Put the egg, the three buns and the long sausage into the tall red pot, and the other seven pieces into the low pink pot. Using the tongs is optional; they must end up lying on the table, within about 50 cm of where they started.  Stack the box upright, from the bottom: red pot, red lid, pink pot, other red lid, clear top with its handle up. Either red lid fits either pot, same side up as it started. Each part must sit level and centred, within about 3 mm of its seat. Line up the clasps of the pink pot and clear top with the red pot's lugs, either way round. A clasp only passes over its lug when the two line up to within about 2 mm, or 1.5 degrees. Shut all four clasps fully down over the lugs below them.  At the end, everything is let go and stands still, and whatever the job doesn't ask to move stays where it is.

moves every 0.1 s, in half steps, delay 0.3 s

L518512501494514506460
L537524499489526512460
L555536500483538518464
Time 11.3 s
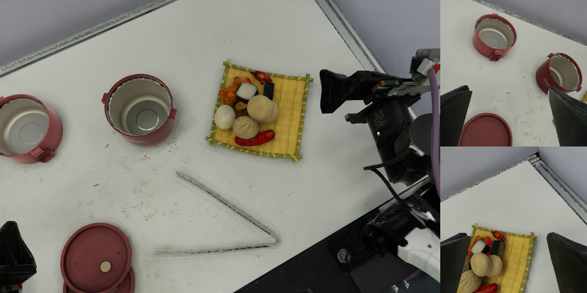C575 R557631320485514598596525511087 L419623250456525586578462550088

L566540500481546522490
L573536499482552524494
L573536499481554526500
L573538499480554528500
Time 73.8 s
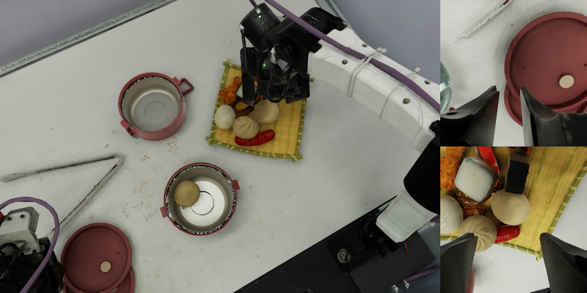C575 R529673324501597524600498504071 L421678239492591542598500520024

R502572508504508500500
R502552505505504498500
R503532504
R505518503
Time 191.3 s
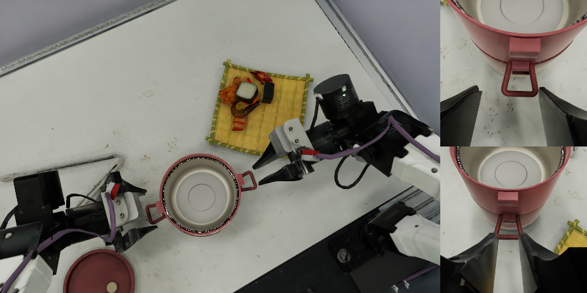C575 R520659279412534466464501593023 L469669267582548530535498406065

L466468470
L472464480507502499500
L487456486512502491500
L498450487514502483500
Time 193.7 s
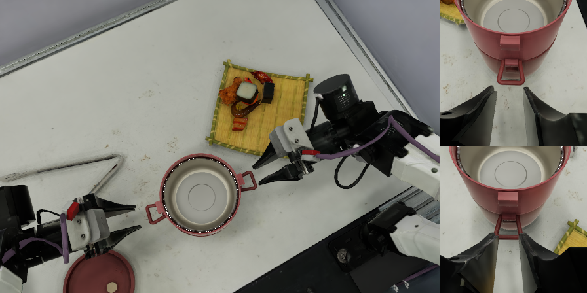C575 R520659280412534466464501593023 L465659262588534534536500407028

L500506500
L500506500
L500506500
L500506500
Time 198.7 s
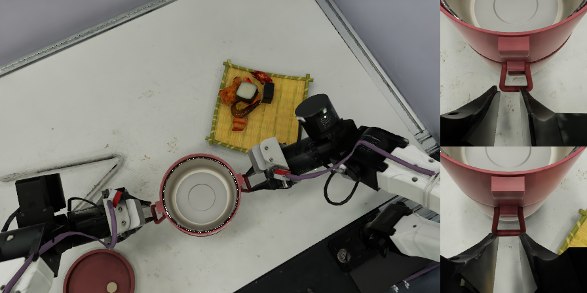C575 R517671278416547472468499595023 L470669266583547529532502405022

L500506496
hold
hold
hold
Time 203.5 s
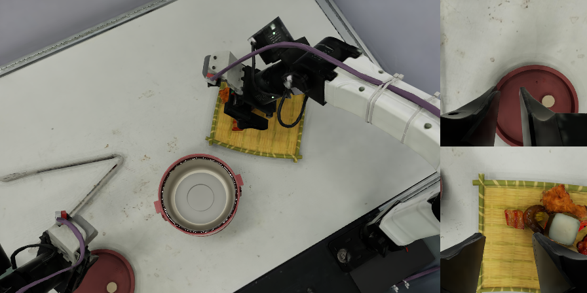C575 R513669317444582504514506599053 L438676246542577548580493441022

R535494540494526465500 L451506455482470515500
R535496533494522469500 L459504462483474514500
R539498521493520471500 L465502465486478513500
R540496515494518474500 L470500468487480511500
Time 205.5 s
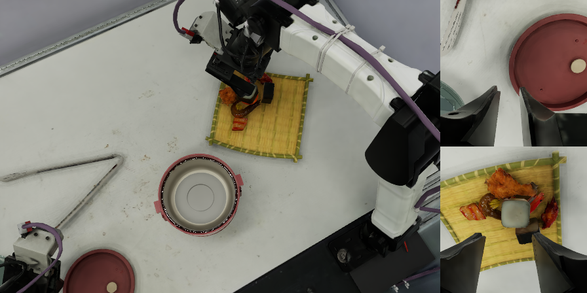C575 R515669333475596512541500591053 L422679234512590541596500472022

hold
R496498503
R496500503
R496500503
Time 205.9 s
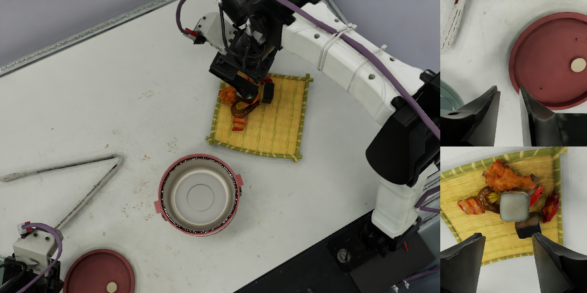C575 R517669333477597510542500591053 L422679234512590541596500473022

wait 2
R497526510
R498550517
R498572520
R503590515
R502590508
R497580505
R495554504
R495532504
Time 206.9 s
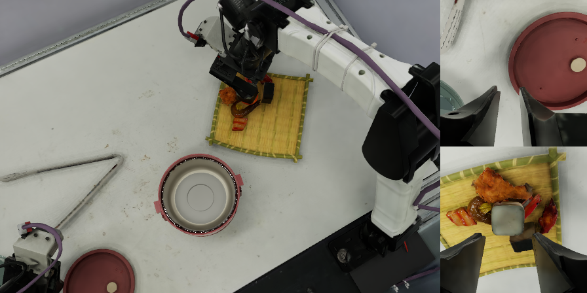C575 R518677335477597511543500590053 L422679234512590541596500473022

R496518503
R501514498
R503514495
R504514493
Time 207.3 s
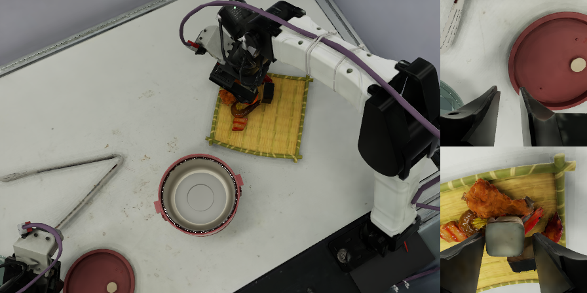C575 R517684336476597511543500590053 L422679234512591541596499473022

R505512491499498497494
R504508493498498499494
R502504496500498500488
R500498500502498501488
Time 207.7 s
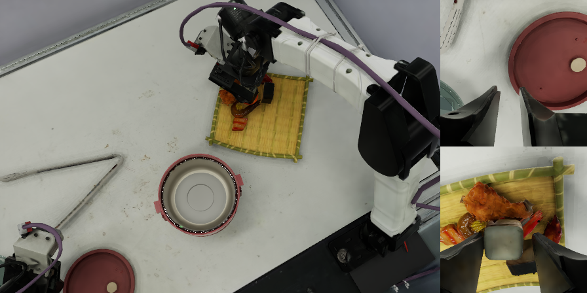C575 R517685336476596511543500591052 L422679234512591541596499473022

R499496502502500501488
R498496499500500500488
R498494499500500500494
R498494499500500500494
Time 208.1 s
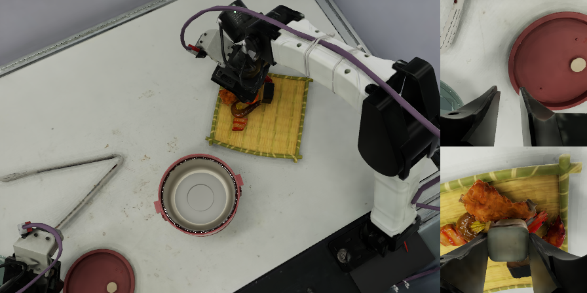C575 R517686336477597511542500591040 L422679234512591541596499473022

R498462499500500500494
R498430499500500500504
R493384492503498504500
R487352486506496506500
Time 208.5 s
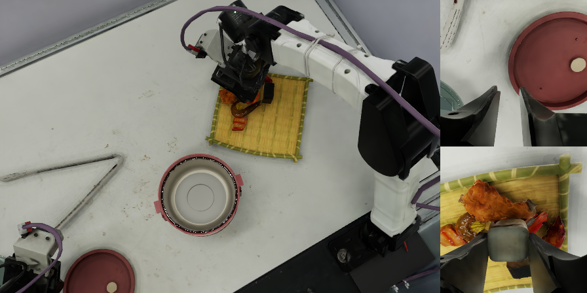C575 R517686336477597511542500591040 L422679234512591541596499473022

R486338463507494508500
R482328440509488512500
R488368443507490508500
R486370438508490511500
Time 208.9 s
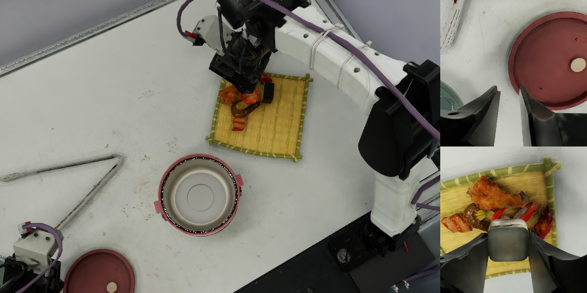C575 R516674337475596512541499591040 L422679234512591541596499473022

R483372436508488511500
R471374416505484512500
R459368396507478513500
R460400385501476510500
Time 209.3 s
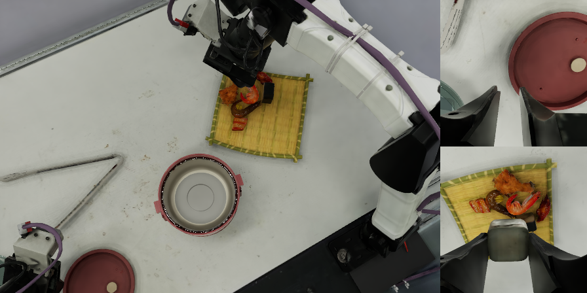C575 R513655331470594516536496593040 L422679234512591541596499473022

R465434385497478505500
R471466393495480502500
R480480423495488502500
R477480426495488504500
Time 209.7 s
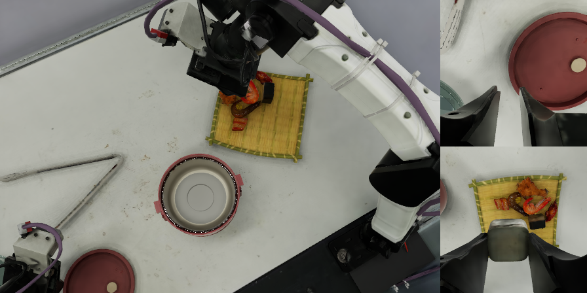C575 R505641318464592515524493597040 L422679234512590541596499473022

R477480421495488504500
R472480410495484504500
R478480420497486505500
R478484420496486503500
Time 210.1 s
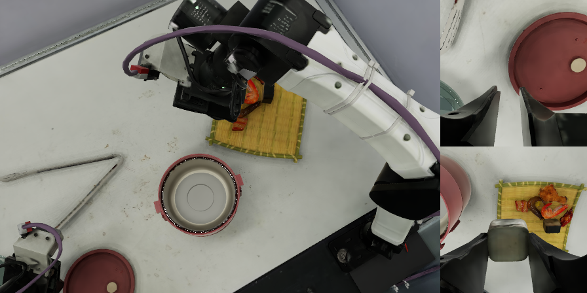C575 R500640307464593510514495599040 L422679234512590541596499473022

R477486421495488502500
R470486413495486502500
R476486428495488502500
R471494427496488500500
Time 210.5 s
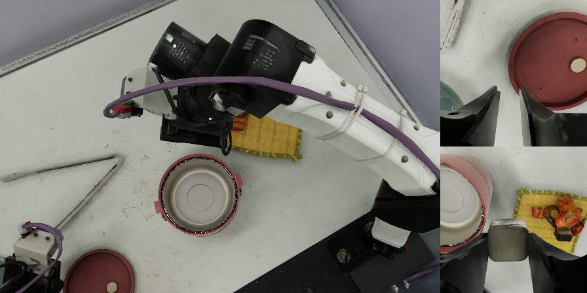C575 R495640295463593506505496600040 L422679234512590541596499473022

R471502436496490500500
R470510438495490497500
R469516440496490495500
R474512456497492496500
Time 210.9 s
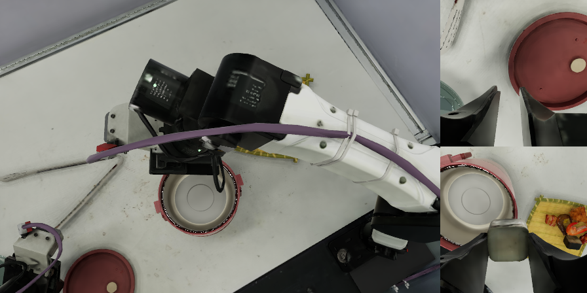C575 R491639284463593502496497600040 L422679234512590541596499473022

R480510466496496498500
R485506474498498499500
R487504474498498499500
R485506474
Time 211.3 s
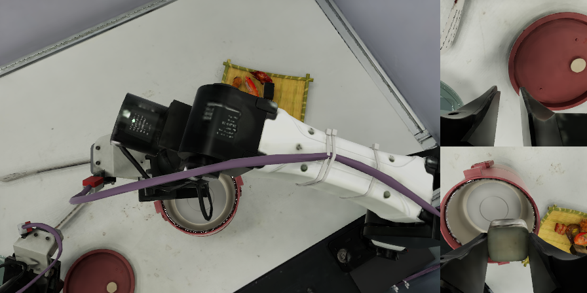C575 R487642276465594498489498599040 L422679234512590541596499473022

R484508475498498499500
R484508480
R484506480498498499500
R485504482
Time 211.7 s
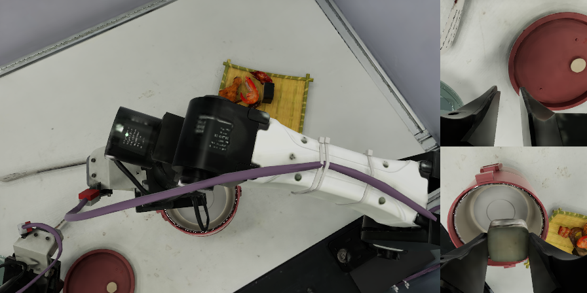C575 R486642273466594496486499599040 L422679234512590541596499473022

R484502487
R489500492
R489496494
R492496493
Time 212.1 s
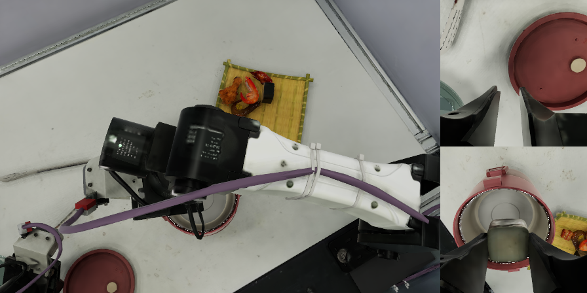C575 R485644271467594495484499599040 L422679234512590541596499473022

R491496495
R494498494
R496498495
hold
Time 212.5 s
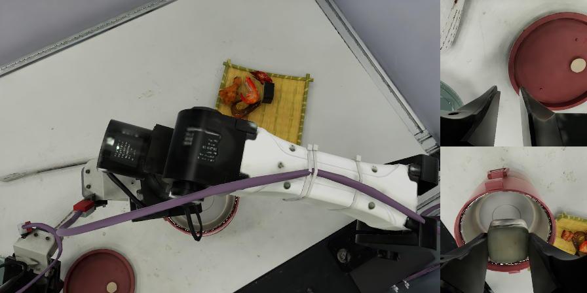C575 R484644270467594495484499599040 L422679234512590541596499473022

hold
hold
hold
R502530501
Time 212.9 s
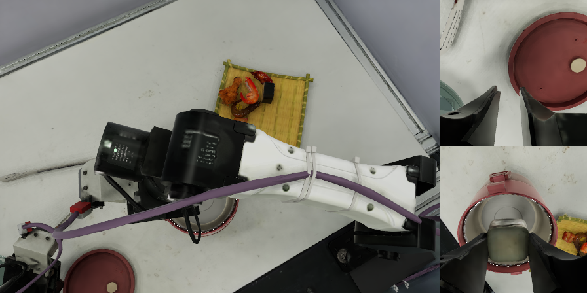C575 R484644269466594495485500599040 L422679234512590541596499473022

R503560499
R503560499
R500558500501498507500
R487544502504500518500
R489530503504500518500
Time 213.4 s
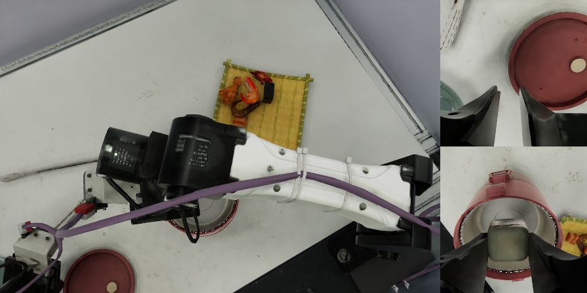C575 R485651269471596494485501599040 L422679234512590541596499473022

R488524505505500516500
R484520505504500518500
R489512503503500515500
R495500502502500513500
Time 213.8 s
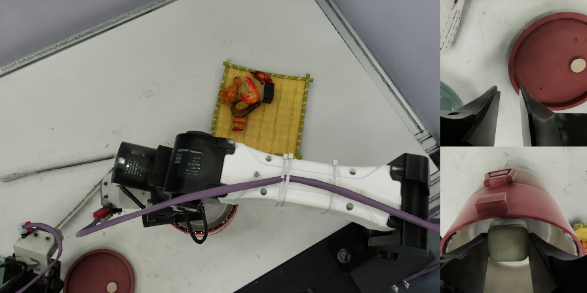C575 R486662269473596494485502599040 L422679234512590541596499473022

R494488503501500510514
R499490502501500507509
R502490501502500505507
R504490502
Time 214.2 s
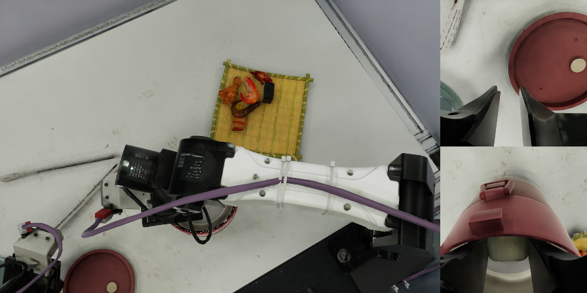C575 R484665269469595495485501599041 L422679234512590541596499473022

R502490501
R502490501
R502494501
R502470501
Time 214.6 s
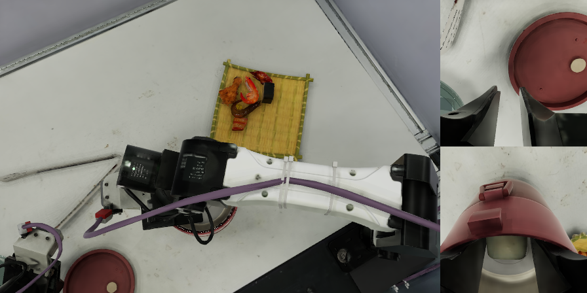C575 R484665269467594495485500599049 L422679234512590541596499473022

R502444501
R506402506
R508374511
R533414532499504490500
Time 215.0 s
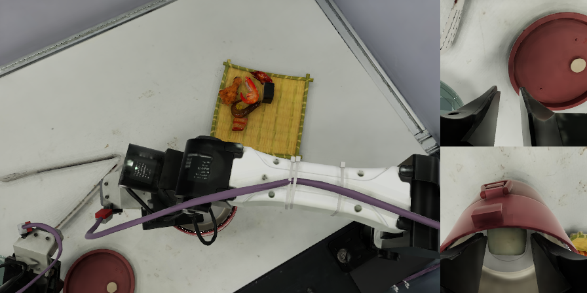C575 R484662269466594496485499599049 L422679234512590541596499473022

R558474552495506479500
R578526570493510471500
R578532579494510474500
R572526573494506481500
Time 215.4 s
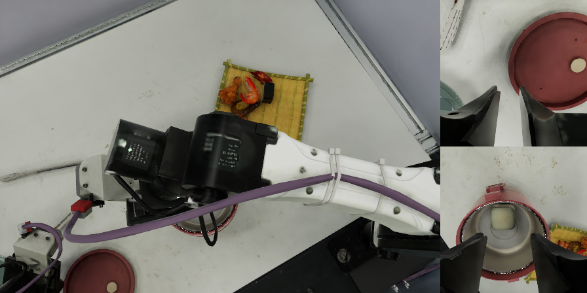C575 R482641271456590498487495599049 L422679234512590541596499473022

R566514568496504486500
R550504543496500491500
R547502544497500494500
R550510546496500495500
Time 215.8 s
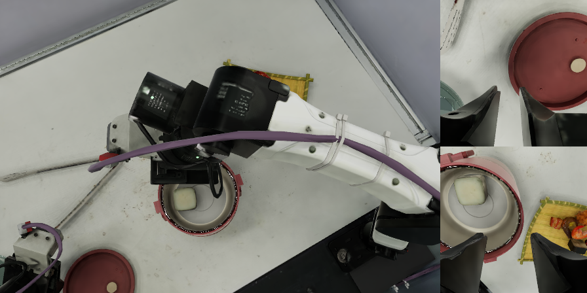C575 R492644285466594500495498600049 L422679234512590541596499473022

R557518558495502493500
R546514545496502495500
R538520548497502496500
R537530545497500496500
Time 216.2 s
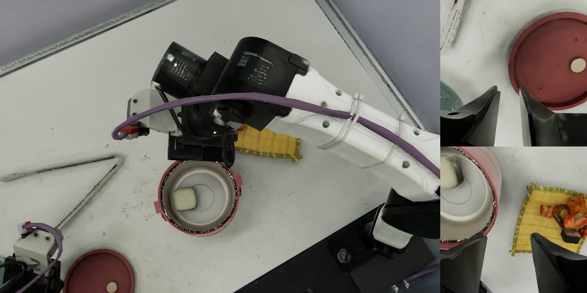C575 R499645293468595501499498600049 L422679234512590541596499473022

R541538554496502498500
R531528548
R530530553497502501500
R527530551499500502500
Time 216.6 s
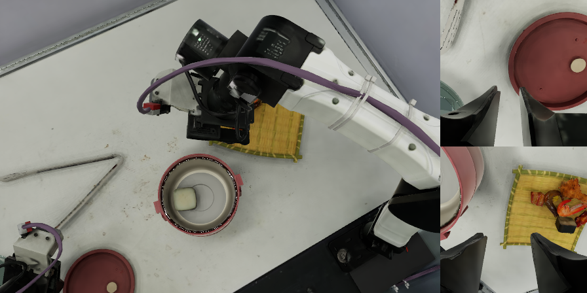C575 R506648301470596502503499600049 L422679234512590541596499473022

R535540558497502501500
R528532545
R530532550500502500500
R527536551498500499500
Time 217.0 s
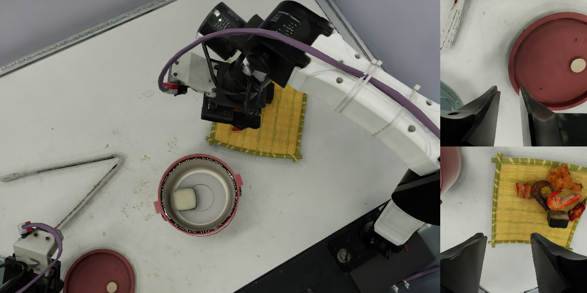C575 R512653310471596503508500600049 L422679234512590541596499473022

R535548560496502498500
R529540548
R530550550495502497500
R524556545493500496500
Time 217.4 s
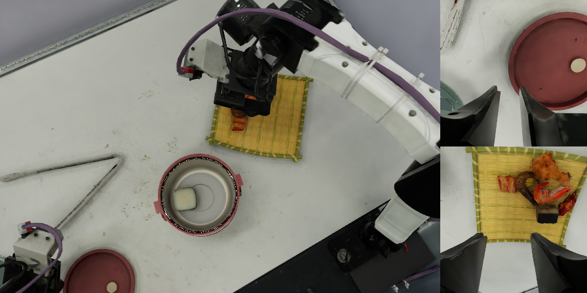C575 R518657318471596505512498599049 L422679234512590541596499473022

R524562545491500495500
R524562543491500495500
R520552534491500495500
R514546524491498495500
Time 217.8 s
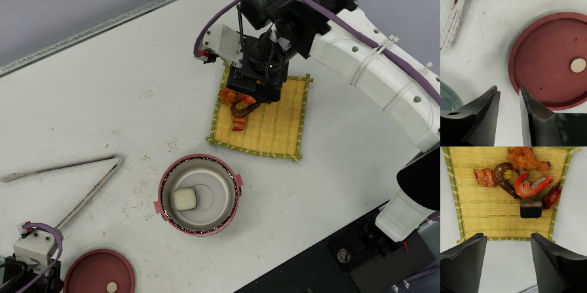C575 R523659326471595508516496599049 L422679234512590541596499473022

R510542519490498497500
R509542516490498497500
R509540516490498497500
R508538515490498497500
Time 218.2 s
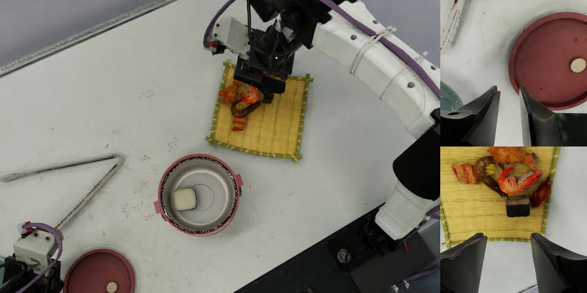C575 R526663331472596509518496598049 L422679234512590541596499473022

R508538514490498497500
R508538514490498497500
R505534512492498498500
R502530508492498498500
